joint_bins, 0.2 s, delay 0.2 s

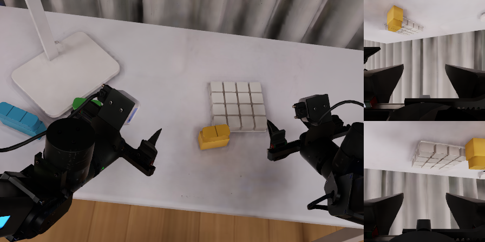R joints -17 97 18 45 -30 -19, 355 -257 117, 83 29 -48, -33 94 0, 69. L joints -34 88 19 46 3 1, 310 35 171, 73 -56 -40, 60 80 -2, 74. Camera 13 9 739, 47 -7 -88, 1 -100 9

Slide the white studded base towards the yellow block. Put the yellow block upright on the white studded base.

129 137 142 109 126 116 193 124 147 151 115 137 133 209
